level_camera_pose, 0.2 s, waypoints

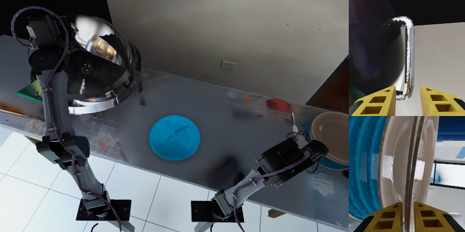R 652 818 398, 86 27 44, 24 -96 13, 7. L -373 440 675, -18 20 96, 4 -98 21, 22. Camera 941, 2 83 56, 100 -2 0
R663704350586527544524404513007 L407610419482520596504402521022

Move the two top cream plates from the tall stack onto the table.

R663701350587522544519403511000 L407609419482518597504402519021
